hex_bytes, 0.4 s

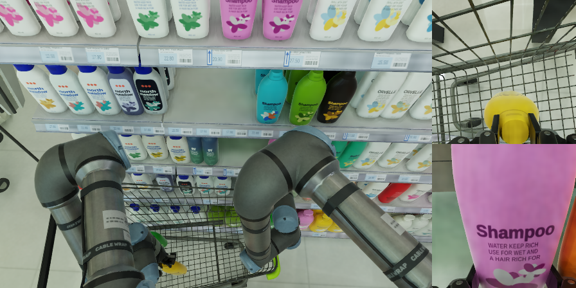R 205 1010 552, 5 37 93, 100 2 -6, 70. L -231 1270 205, 17 97 -16, -98 17 -1, 33. Camera 749, -2 85 52, 100 2 0

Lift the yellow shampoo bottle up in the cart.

7F28037C57F47F67EF0B68297DE6D4800800800FFF
